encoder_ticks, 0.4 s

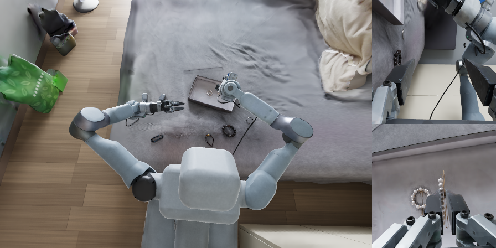R joints 26 53 -59 92 148 -13 68, 636 -109 87, 51 6 -86, -23 -95 -20, 8. L joints 129 38 -49 -91 -146 33 68, 460 113 160, 15 -99 0, 0 0 100, 60. Camera -19 60 1149, 35 2 -94, 9 -100 1
2345,2653,1373,3094,3736,1897,2826,8,3519,2477,1485,1014,383,2423,2825,60

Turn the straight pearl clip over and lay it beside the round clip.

2360,2737,1345,3035,3732,1876,2918,2,3519,2479,1489,1015,382,2421,2828,60
